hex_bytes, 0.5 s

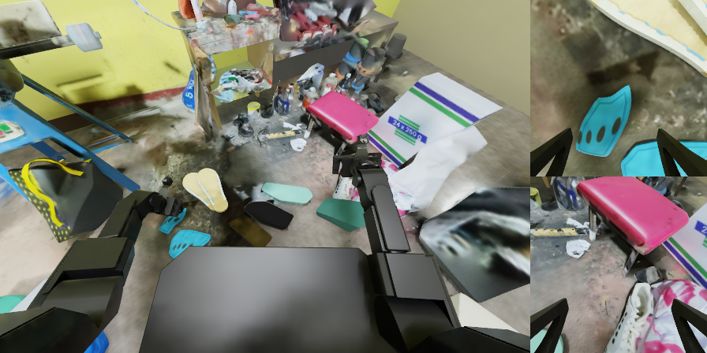R 306 515 382, 11 53 84, 99 -16 -3, 99. L -384 705 259, 3 98 18, 99 -1 -15, 79. Base. Camera 786, 0 86 51, 100 0 0

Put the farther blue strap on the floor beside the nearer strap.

7A47EF84280080A80001B7EB80087780080080033F800800800
